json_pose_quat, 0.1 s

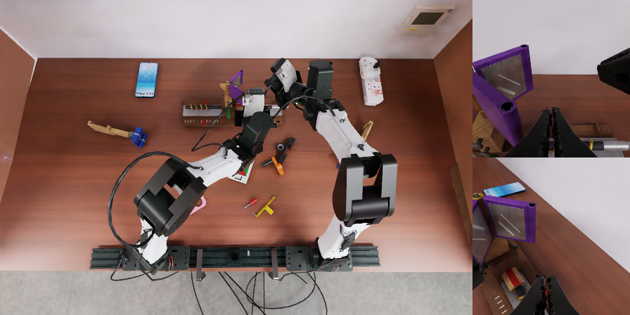R 516 -93 197, 59 69 -42, 79 -60 11, 0. L 475 -41 177, 97 -1 -23, -1 -100 0, 0. Camera 38 5 903, 31 0 -95, 0 -100 0
{"right": {"position": [0.516, -0.093, 0.197], "rotation": [0.196, -0.741, -0.400, -0.502], "gripper": 0.000}, "left": {"position": [0.475, -0.041, 0.177], "rotation": [0.004, 0.784, -0.001, 0.621], "gripper": 0.000}}

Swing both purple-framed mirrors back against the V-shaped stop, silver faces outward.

{"right": {"rotation": [0.196, -0.741, -0.400, -0.503]}, "left": {"position": [0.471, -0.035, 0.181], "rotation": [0.004, 0.782, -0.002, 0.623]}}
